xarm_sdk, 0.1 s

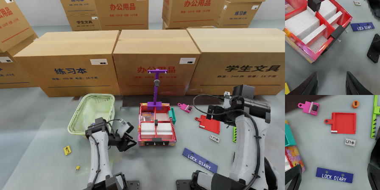R 251 -309 294, 43 -17 -89, -37 -93 -1, 98. L 192 134 177, 20 -73 -65, -75 -54 38, 41. Camera -71 69 822, 68 1 -73, -1 -100 -2
right.set_servo_cartesian([250.9, -309.4, 294.4, -179.6, -27.2, -22.2])
right.set_gripper_position(845)
left.set_servo_cartesian([191.8, 134.5, 177.2, 149.7, -41.4, -33.0])
left.set_gripper_position(353)

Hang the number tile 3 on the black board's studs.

right.set_servo_cartesian([250.9, -309.4, 294.3, -179.6, -27.2, -22.2])
right.set_gripper_position(850)
left.set_servo_cartesian([172.2, 158.1, 172.7, 146.8, -33.0, -20.3])
left.set_gripper_position(408)
